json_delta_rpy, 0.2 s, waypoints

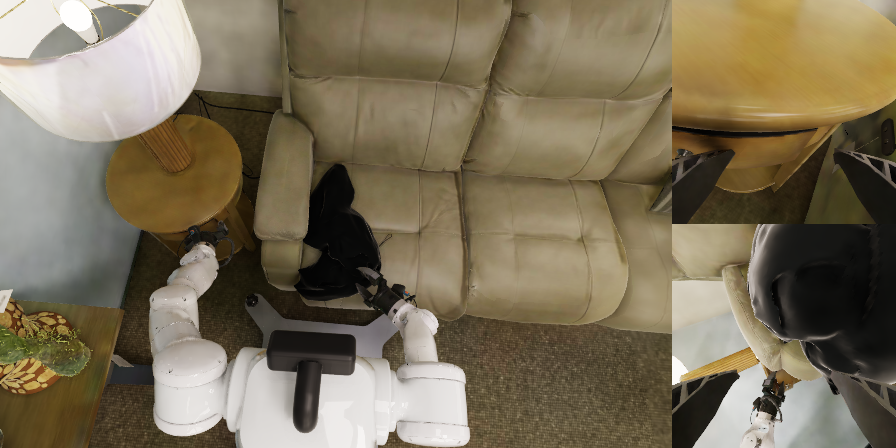R 346 -101 -9, 63 73 -28, -43 2 -90, 86. L 502 438 -49, 75 20 -63, 41 -89 20, 86. Camera 18 -29 1310, 37 1 -93, 7 -100 2

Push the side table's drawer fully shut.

{"left": {"position": {"x": -10.1, "y": 1.2, "z": 4.5}, "rotation": {"roll": 0.3, "pitch": -0.7, "yaw": 0.4}}}
